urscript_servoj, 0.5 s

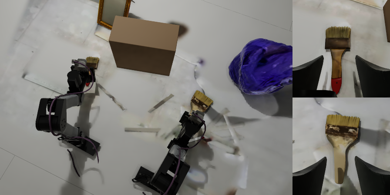R joints -5 93 25 48 -2 -2, 394 -259 68, 93 -5 -36, -4 -100 1, 59. L joints 25 92 26 44 3 2, 363 394 73, 86 35 -37, 37 -93 -1, 69. Camera 66 -144 1178, 26 14 -95, 46 -89 0
servoj([-0.0881, 1.6287, 0.4306, 0.8322, -0.0334, -0.0280]) # right
rq_move(81) # right
servoj([0.4425, 1.6073, 0.4602, 0.7672, 0.0548, 0.0318]) # left
rq_move(54) # left

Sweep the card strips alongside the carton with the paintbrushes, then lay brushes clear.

servoj([-0.0823, 1.6335, 0.4221, 0.8396, -0.0277, -0.0168]) # right
servoj([0.4502, 1.6658, 0.4439, 0.8465, 0.0493, 0.0262]) # left
rq_move(56) # left
